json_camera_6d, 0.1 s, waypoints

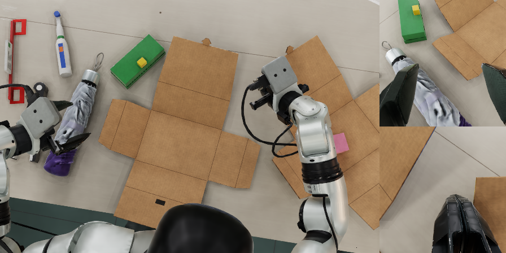R 147 -88 908, -40 -43 81, 85 -51 15, 0. L -212 -12 819, 68 -30 66, 54 82 -18, 65. Camera 922, 0 -22 -98
{"right": {"position": [0.147, -0.088, 0.908], "rotation": [-0.350, -0.749, -0.563, 0.849, -0.507, 0.147], "gripper": 0.000}, "left": {"position": [-0.212, -0.012, 0.819], "rotation": [0.493, -0.481, -0.725, 0.539, 0.823, -0.180], "gripper": 0.065}}

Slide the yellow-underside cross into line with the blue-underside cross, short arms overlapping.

{"right": {"position": [0.178, -0.130, 0.908], "rotation": [-0.288, -0.730, -0.620, 0.895, -0.436, 0.098], "gripper": 0.000}, "left": {"position": [-0.212, -0.012, 0.819], "rotation": [0.492, -0.485, -0.723, 0.542, 0.820, -0.182], "gripper": 0.065}}
